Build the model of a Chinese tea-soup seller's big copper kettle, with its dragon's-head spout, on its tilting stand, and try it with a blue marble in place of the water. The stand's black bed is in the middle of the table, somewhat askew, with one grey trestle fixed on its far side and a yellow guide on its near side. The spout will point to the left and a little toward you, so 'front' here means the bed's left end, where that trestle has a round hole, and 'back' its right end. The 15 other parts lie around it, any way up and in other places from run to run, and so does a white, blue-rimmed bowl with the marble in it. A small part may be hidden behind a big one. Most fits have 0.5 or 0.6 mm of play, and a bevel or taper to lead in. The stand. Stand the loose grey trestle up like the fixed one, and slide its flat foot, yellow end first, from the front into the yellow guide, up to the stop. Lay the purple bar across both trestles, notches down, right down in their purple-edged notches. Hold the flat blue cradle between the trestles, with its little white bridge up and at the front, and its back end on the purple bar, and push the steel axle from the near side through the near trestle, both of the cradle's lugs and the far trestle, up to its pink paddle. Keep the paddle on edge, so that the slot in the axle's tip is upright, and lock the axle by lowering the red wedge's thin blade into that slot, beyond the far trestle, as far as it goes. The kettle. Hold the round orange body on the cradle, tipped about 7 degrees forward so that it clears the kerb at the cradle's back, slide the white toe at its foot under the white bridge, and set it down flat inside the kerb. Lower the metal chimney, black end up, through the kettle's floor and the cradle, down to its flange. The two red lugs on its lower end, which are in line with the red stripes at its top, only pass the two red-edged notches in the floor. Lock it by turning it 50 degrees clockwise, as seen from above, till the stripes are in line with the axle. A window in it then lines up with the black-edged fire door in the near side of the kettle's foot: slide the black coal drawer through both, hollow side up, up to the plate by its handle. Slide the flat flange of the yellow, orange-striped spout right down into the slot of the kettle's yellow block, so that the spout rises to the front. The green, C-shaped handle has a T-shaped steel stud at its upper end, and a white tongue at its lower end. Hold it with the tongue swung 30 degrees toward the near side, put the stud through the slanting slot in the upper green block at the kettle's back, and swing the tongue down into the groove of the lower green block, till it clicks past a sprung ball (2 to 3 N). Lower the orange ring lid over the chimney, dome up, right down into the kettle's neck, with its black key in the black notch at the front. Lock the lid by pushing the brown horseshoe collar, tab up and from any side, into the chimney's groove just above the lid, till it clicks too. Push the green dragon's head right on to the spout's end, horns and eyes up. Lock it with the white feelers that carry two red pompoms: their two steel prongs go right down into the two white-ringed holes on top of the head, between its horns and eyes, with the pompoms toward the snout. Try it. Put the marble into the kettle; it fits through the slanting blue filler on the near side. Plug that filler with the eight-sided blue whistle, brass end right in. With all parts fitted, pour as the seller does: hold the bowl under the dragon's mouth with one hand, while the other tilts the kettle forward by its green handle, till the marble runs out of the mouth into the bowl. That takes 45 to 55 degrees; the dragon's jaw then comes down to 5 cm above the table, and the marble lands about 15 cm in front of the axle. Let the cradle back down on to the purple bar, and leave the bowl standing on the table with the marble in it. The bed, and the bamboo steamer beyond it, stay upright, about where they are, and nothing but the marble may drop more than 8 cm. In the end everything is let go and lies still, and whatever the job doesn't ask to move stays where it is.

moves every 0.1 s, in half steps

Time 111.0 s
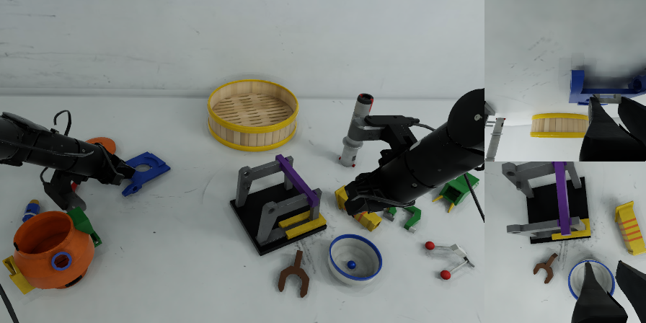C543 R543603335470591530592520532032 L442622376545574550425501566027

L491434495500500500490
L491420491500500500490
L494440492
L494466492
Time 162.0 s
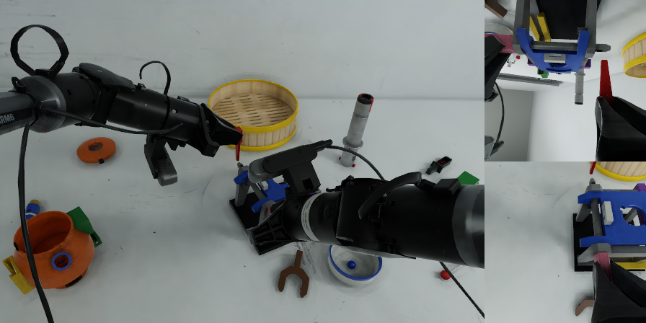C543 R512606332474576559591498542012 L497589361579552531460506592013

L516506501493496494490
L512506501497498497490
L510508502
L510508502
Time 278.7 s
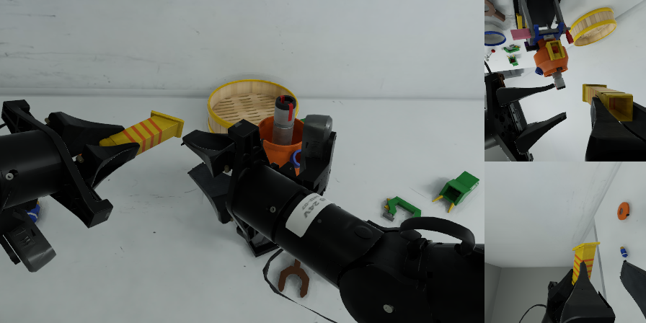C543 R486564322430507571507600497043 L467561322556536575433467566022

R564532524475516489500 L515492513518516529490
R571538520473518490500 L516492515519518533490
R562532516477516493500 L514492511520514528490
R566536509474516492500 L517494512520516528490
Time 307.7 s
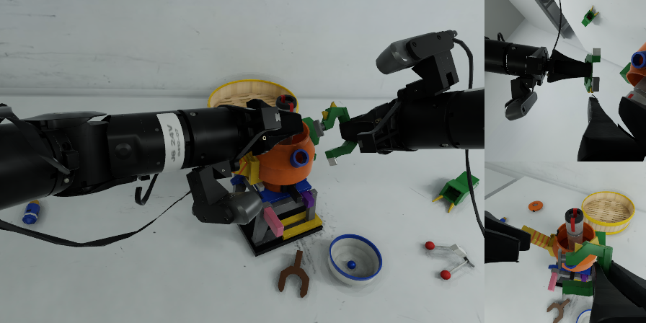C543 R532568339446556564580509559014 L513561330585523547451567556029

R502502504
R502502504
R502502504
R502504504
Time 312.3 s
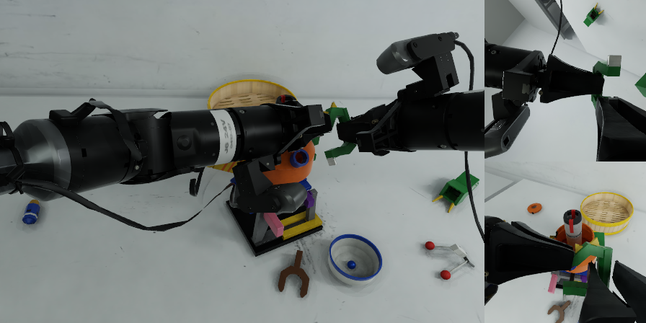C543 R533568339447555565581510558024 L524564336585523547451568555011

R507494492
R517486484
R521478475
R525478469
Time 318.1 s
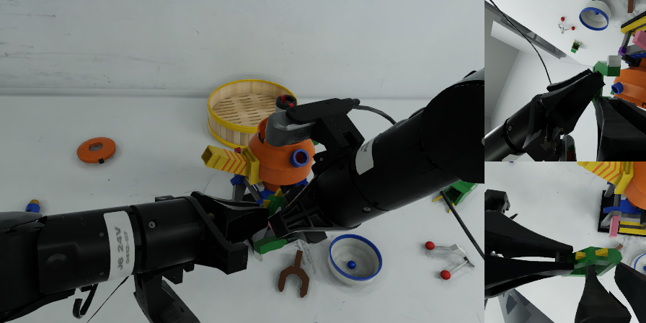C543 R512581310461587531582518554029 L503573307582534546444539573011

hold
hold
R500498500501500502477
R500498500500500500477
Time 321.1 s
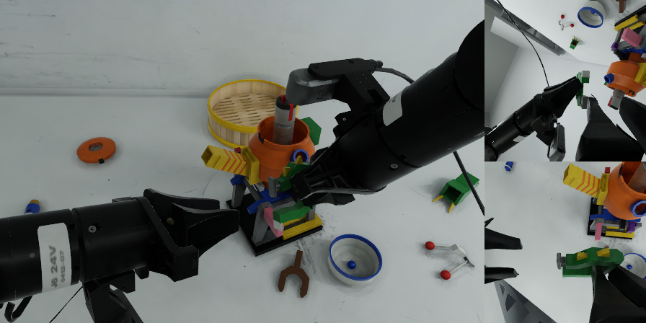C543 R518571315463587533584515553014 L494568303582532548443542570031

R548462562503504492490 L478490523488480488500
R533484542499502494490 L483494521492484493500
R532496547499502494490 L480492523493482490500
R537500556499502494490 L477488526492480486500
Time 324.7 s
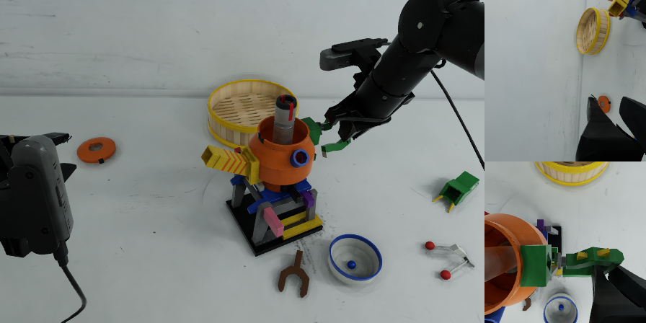C543 R542588361485593534591500541014 L450563321525532591503594467031

L482520490483488477500
L489518490484490479500
L491518489486490478500
L491518489485490476500
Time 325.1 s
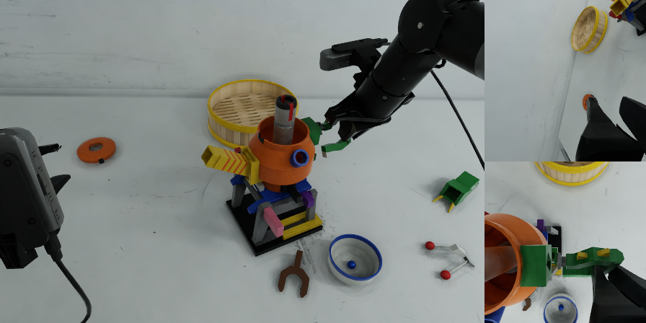C543 R542588361485593534591500541014 L447565319524537590522588458031

L494518487485490476500
L497518488483492477500
L499518487483492477500
L499514489488494483500
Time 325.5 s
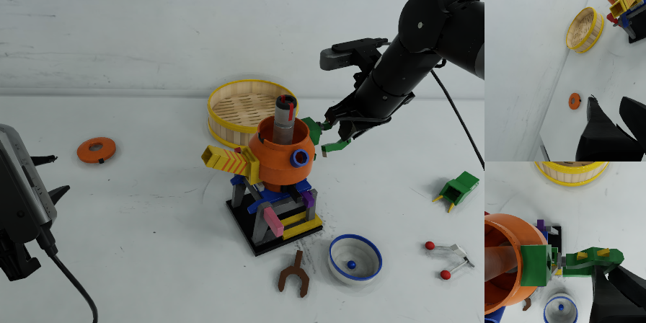C543 R542588361485593534591500541014 L447568317524542588536580452031

L499506494493498490500
L499504498
hold
hold
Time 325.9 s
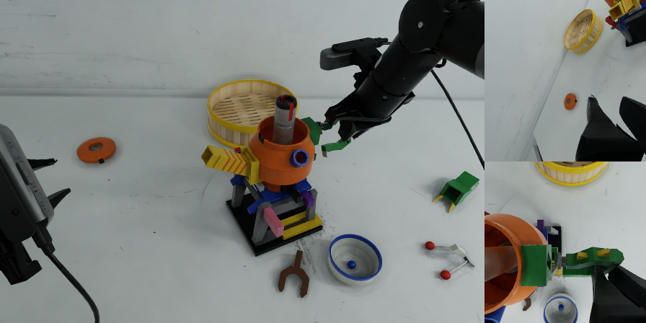C543 R542588361485593534591500541014 L447568317525543587539578450031

hold
hold
hold
hold
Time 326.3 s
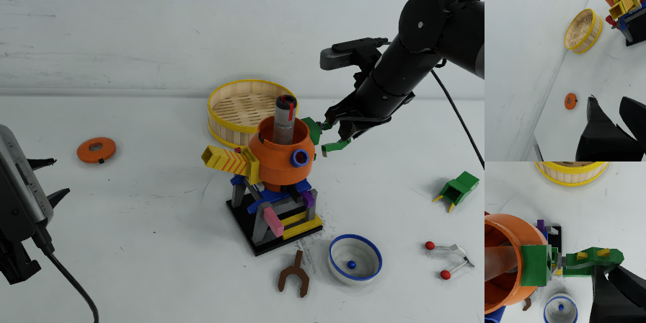C543 R542588361485593534591500541014 L447568317525543587539578451031

hold
L501508493492494488500
L500514487484490474500
L504518480479486463500
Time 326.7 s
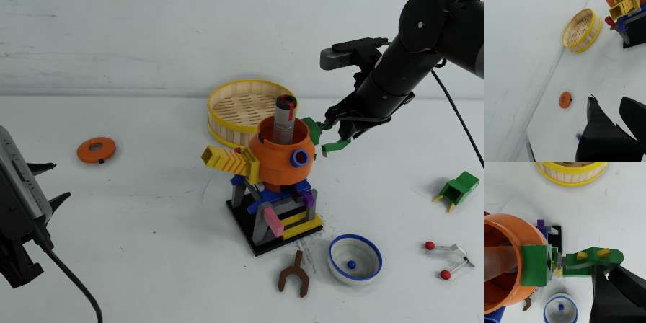C543 R542588361485593534591500541014 L447570316526545586546572448031

L507518477477488460500
L512514477476488456500
L516512477476490456500
L520508477476490458500
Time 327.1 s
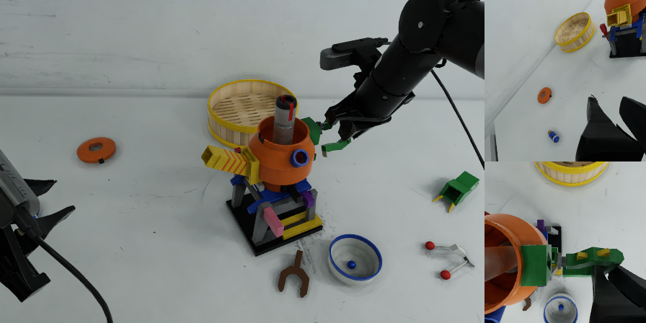C543 R542588361485593534591500541014 L448572312531550581565552444031

L522506477478492457500
L525502478477492455500
L529500476477492455500
L531498477477494455500
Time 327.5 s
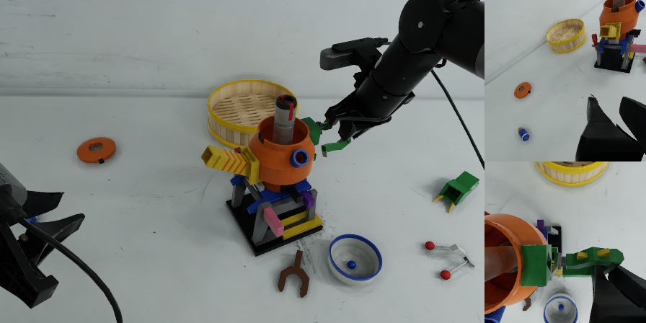C543 R542588361485593534591500541014 L452573309539551577577527442031

L532496479479494455500
L537492479479496455500
L535488480478498453500
L536484482478498453500
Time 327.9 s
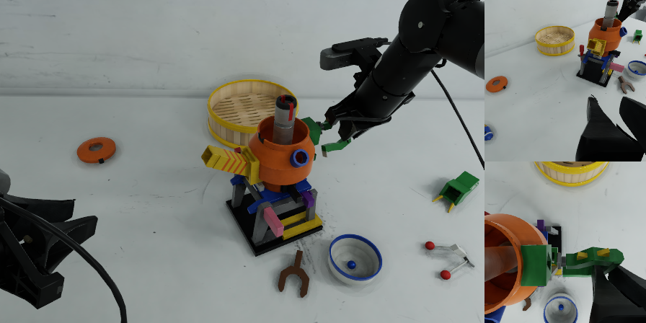C543 R542588361485593534591500541014 L457571305550547573582500443031

L537482481478500453500
L539478484479500455500
L535478486479500455500
L533476490479500455500
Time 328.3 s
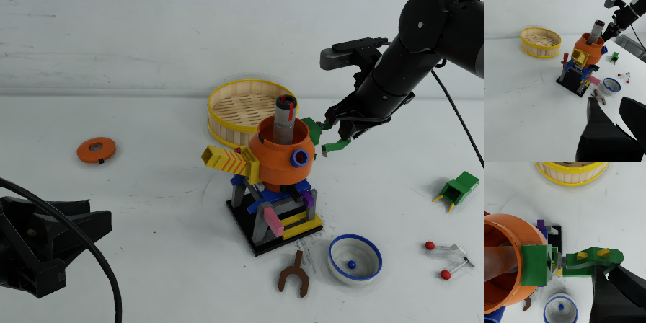C543 R542588361485593534591500541014 L463567303561540569579474445031

L533476491478502453500
L531476497477502454500
L531478501477502454500
L527480507475502454500
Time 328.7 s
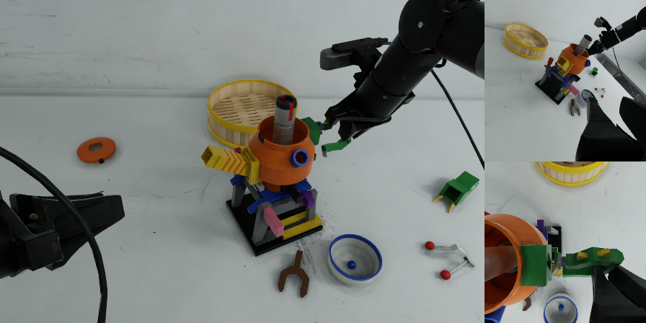C543 R542588361485593534591500541014 L467563303569531565570449450031

L523482512475502454500
L515492513477502464500
L510500513479502472500
L508506514482502480500
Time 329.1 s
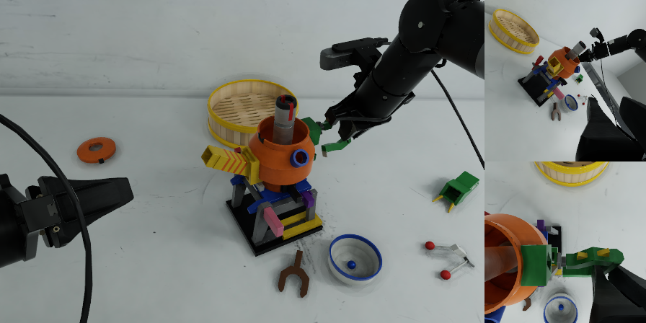C543 R542588361485593534591500541014 L469561305574524563559433456031

L508508514481502482500
L507506510484502485500
L506504504491502489500
L506500499495502494500
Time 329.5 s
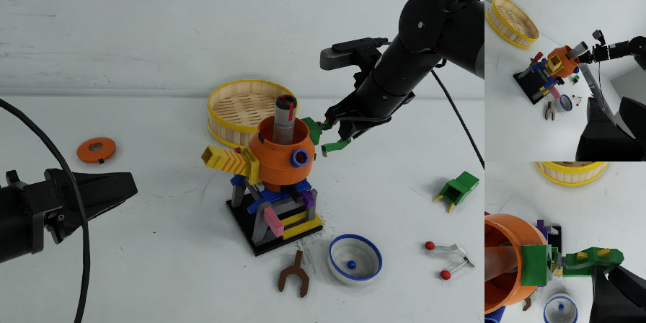C543 R542588361485593534591500541014 L470562307576523561554425462031

L506500499
L504502498
L504502500
hold
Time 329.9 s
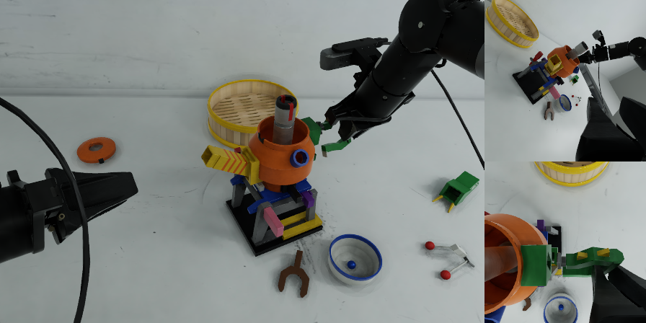C543 R542588361485593534591500541014 L470562308576523561553424463031

hold
hold
hold
hold
hold
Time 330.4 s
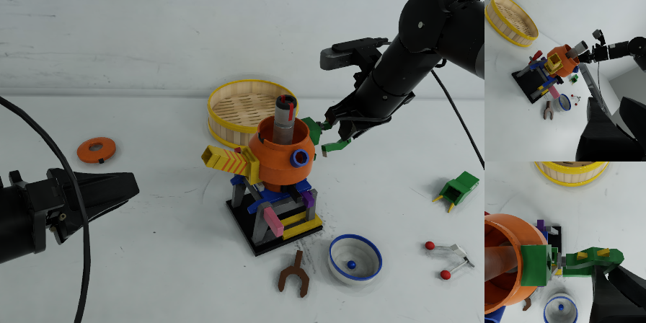C543 R542588361485593534591500541014 L470563307576523561553423463031

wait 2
R497500497
R493502494501500497490
R493500494
R492500497
R491498500
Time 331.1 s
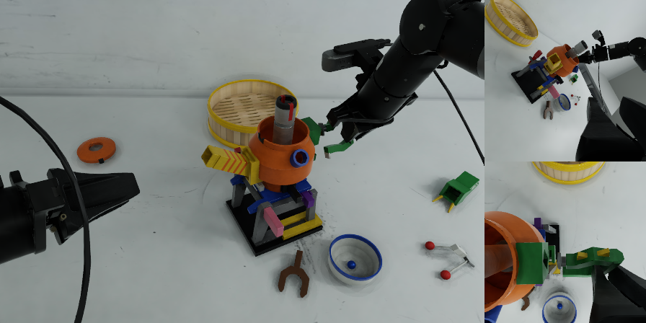C543 R543588361486593534592499540014 L470563307576523560553423463031

R490498498
R490498498
R490500498
R493500499
R496500500
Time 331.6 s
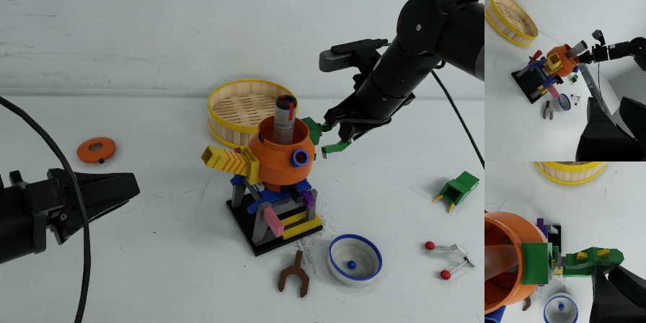C543 R542588361486593534591499541014 L470563307576523560553423463031

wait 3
R495500498
R490500498
R489500496
R489500496
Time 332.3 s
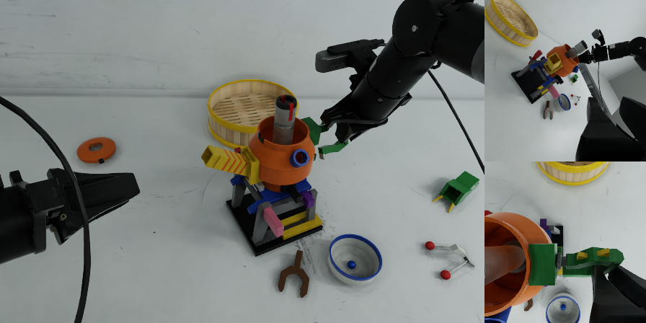C543 R540588360486593534591499541014 L470563307576523560553423463031

R492500497
R494500496
R494500496
R492500497
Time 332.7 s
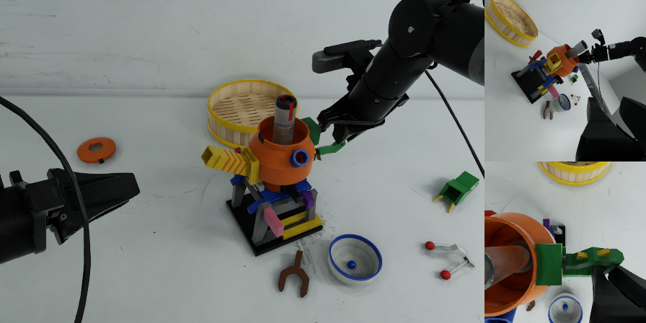C543 R539588360486593535591499541014 L470563307576523560553423463031

R495500498
hold
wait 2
R499500498
R497500497
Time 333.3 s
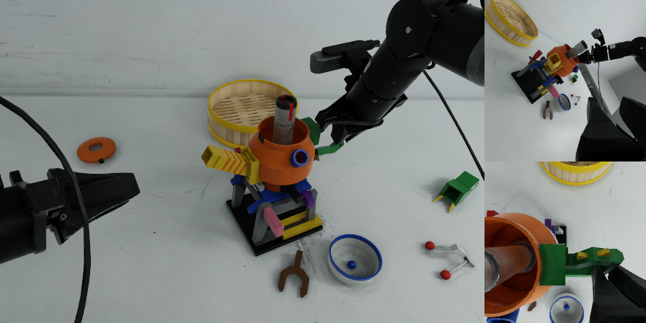C543 R539588360486593535591499541014 L470563307576523560553423463031

R496500500509500505490
R497502503519500507490
R496502506525500511490
R496502506526498513490
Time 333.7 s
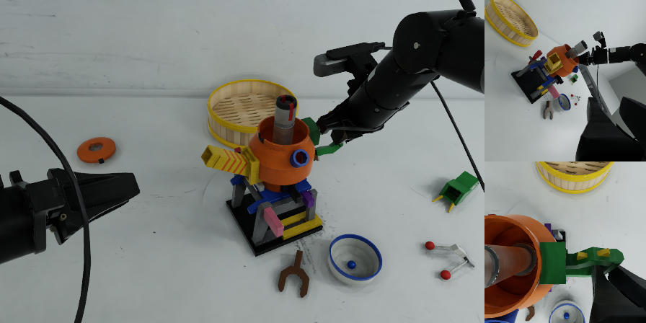C543 R539589360483588544592498540014 L470563307576523560553423463031

R497502508531498515490
R495502509534498517490
R493502510537498518490
R496502511539498517490
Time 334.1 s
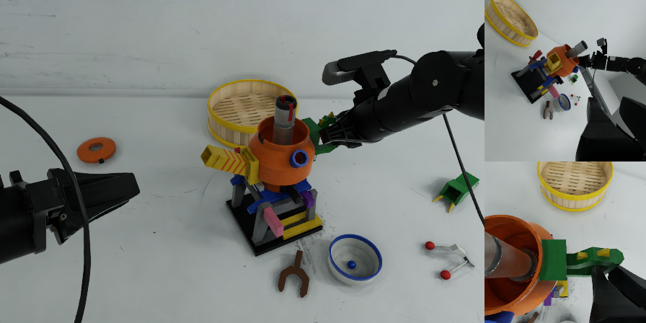C543 R538589360476578558592498540014 L470563307576523560553423463031

R496500511536498516490
R498502510535500515490
R499502507527500512490
R500502504519500509490
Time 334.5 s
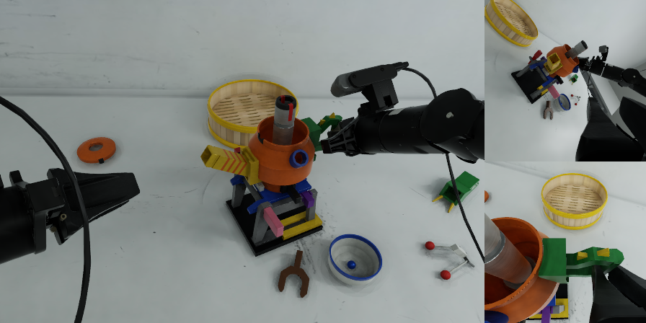C543 R537589362469561573591499540014 L470563307576523560553423463031

R499500503511500504490
hold
hold
hold
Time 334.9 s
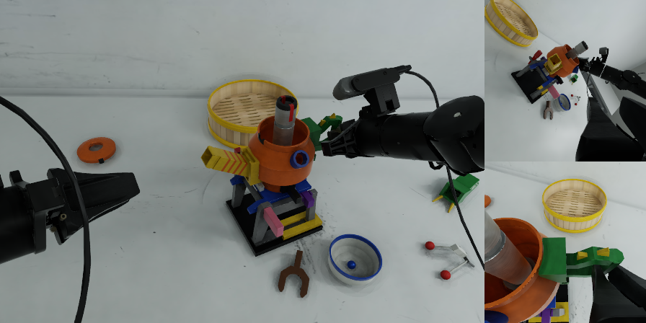C543 R537589362468559574591499541014 L470563307576523560553423463031

hold
R499500503500500500521 L499488512492502506500
R498502501500500500521 L499476522483504510500
R498502501500500500514 L494480536473500517500
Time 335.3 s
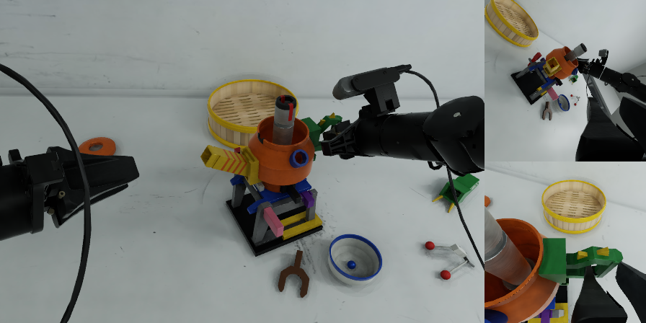C543 R537589362468558575592498540032 L470559310576528559554423466031

L487492543466498522500
R504496489 L475510555463492526540
R510488478 L467520561462488528540
R514478467 L460530567465482529540
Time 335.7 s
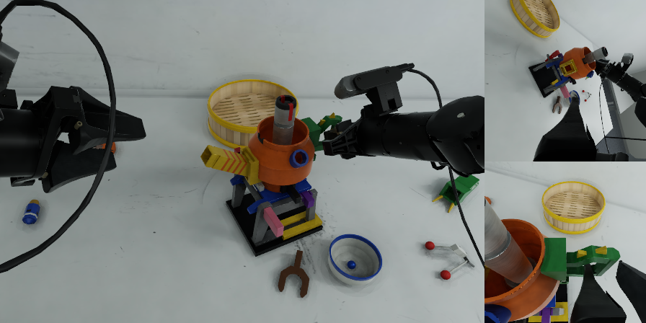C543 R538588361468558575592498540033 L467559319571546554563424482065

R517474459 L455534569468480530532
R513484466 L463526550479484521519
R514488467 L463530550481484522506
R517486466 L460534556481484522500
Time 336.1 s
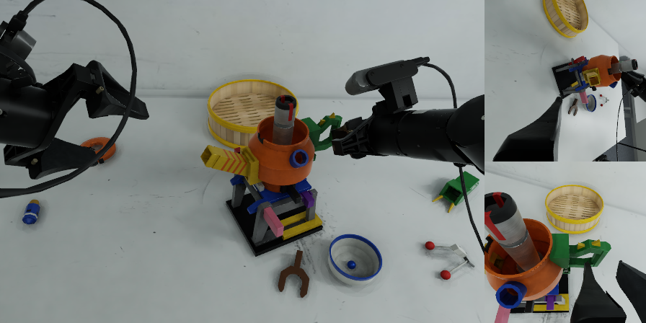C543 R539582356467557576591498541033 L461564330558564551573432501097

R518488468 L462530551483484521500
R533488467494504501500 L458534552484482523500
R550490464494506501500 L456536558485480525500
R553492467492508502500 L457534555488482521500
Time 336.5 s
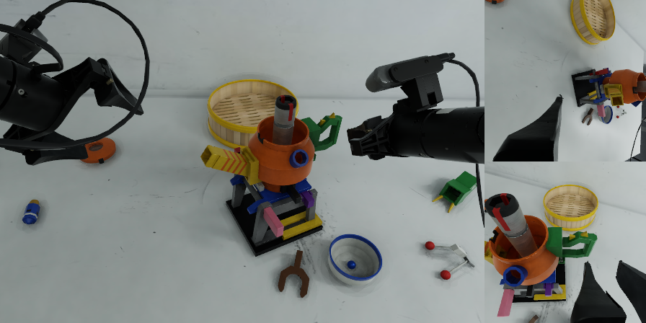C543 R544579351469557576592499539033 L455569339546575548580441515097

R536498477494504501500 L453538557488480523500
R516504486 L452540559489480525500
R507508490 L453538557489480525500
R506508493 L452540559491480524500
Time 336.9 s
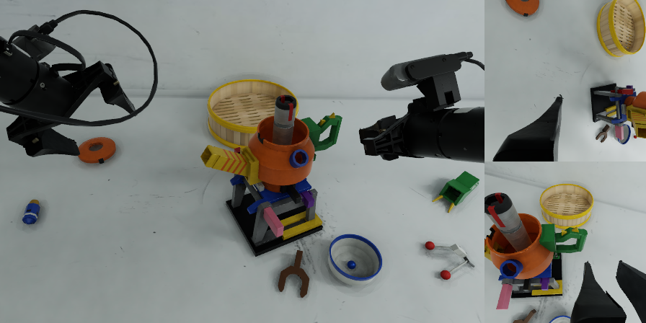C543 R547578350470558576593499538033 L449576349532583546583452528097

R506508493 L450542560492478526500
R506508493 L452540559494480525500
R505506496 L450542560494478525500
R503502497 L449544561496478526500
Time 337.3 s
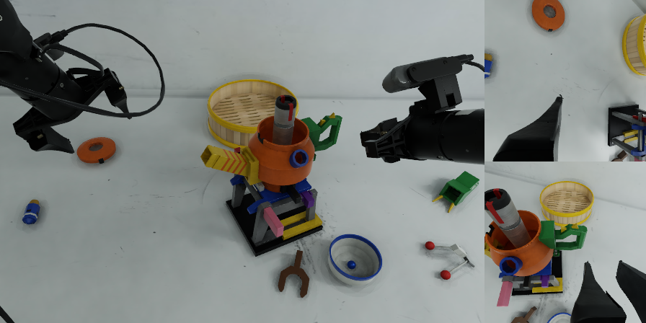C543 R547579349470559575593500538033 L443583357518588544585463538097

L450544560496480526500
L450546560499480527500
L451546562500480529500
L453544561502480528500
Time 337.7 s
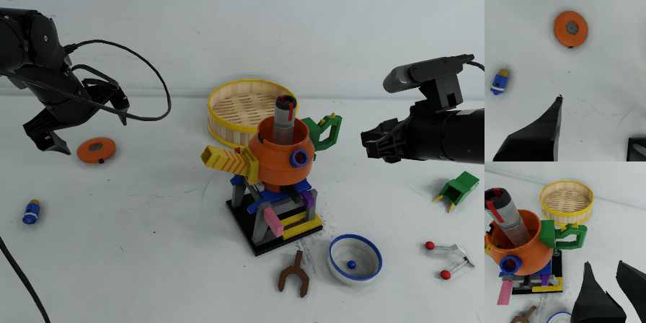C543 R547579349469559575593500538033 L435594368499591541583478551097

L456544562504480529500
L456546562506480528500
L458544561506482528500
L460542562511482528500
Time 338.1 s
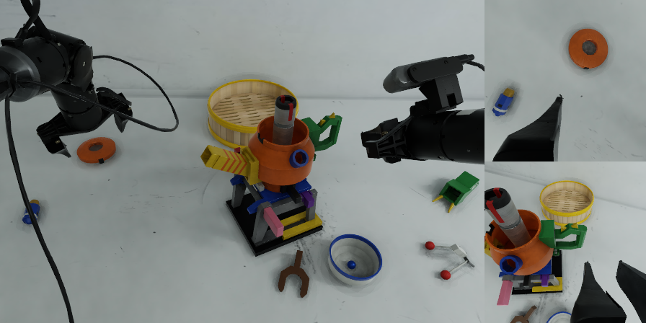C543 R547579349470559575593500538033 L429604377482590539580490560097

L465538558512484527500
L471532553513486525500
L479520545512490521500
L485512540513494518500
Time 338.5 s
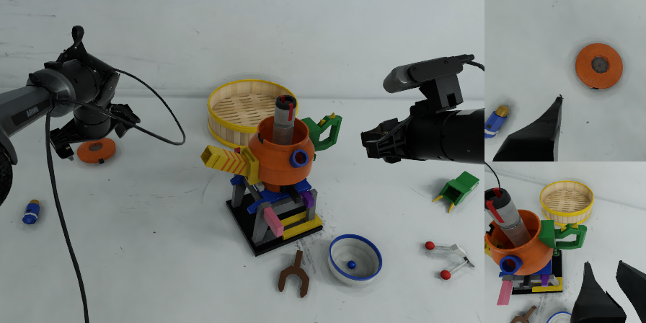C543 R547579349470559575593500538033 L426611383469586540575497566097

L492508535514496516500
L494506529513496514500
L495502527514496511500
L496498526514498511500
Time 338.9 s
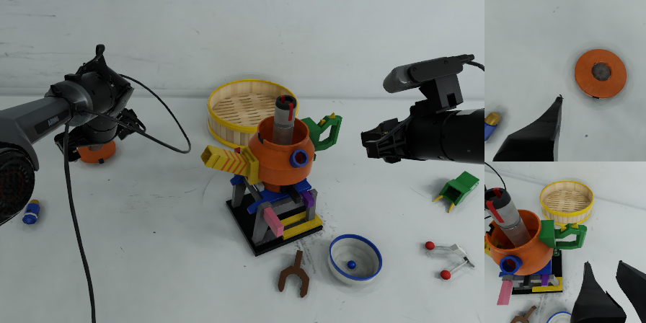C543 R547579349470559575593500538033 L425615386461582541573500569097

L496496526511498510500
L498496525511500510500
L497498523511500510500
L495496518509500509500
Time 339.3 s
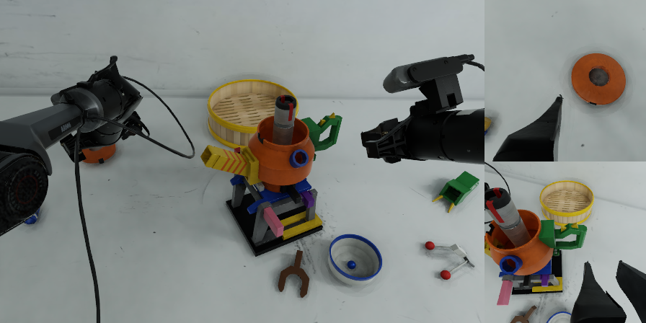C543 R547579349470559575593500538033 L425617389457579543571501570097

L496492515507502506500
L496486511506502504500
L498484510506502504500
L498484510506502504500
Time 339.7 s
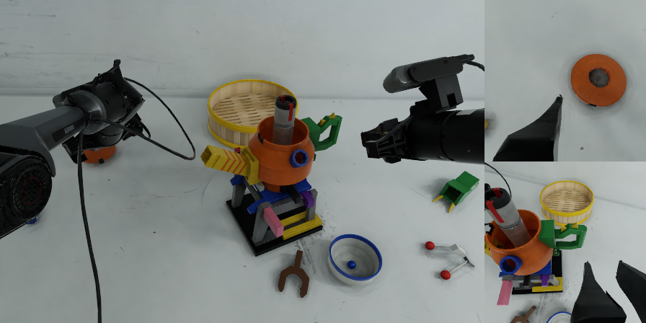C543 R547579349470559575593500538033 L425618389456578544571501570097

L498484510506502504500
L497488508
L499490507
L500494504
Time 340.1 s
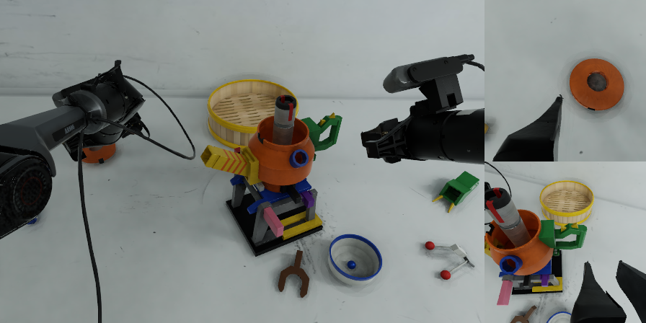C543 R547579349470559575593500538033 L424617390455577545572501570097

L501494502
L500496500
hold
hold
hold
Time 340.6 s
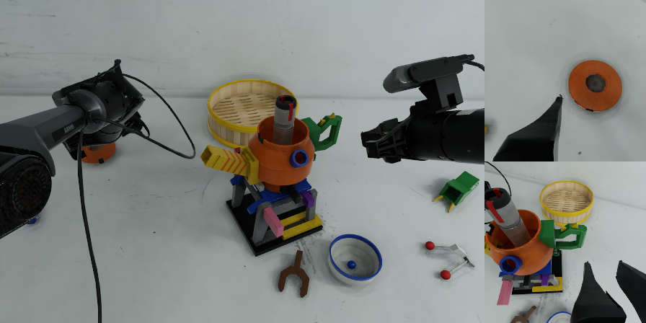C543 R547579349470559575593500538033 L424616391455577546572500570097

hold
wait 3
L490518511
L483532521
L479540525
